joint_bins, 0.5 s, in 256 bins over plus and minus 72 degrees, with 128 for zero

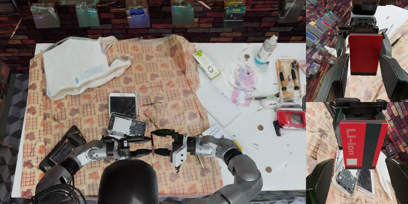R joints -54 -61 69 21 2 -62 3, 252 -49 118, 17 97 -17, 66 2 75, 62. L joints -50 48 -60 16 -7 -54 -17, 236 -30 132, 4 -100 -1, -64 -2 -76, 38. Camera -5 -28 1027, 40 -2 -92, -4 -100 0

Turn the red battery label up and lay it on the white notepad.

128 128 128 128 126 128 126 0 128 128 128 128 128 128 128 0
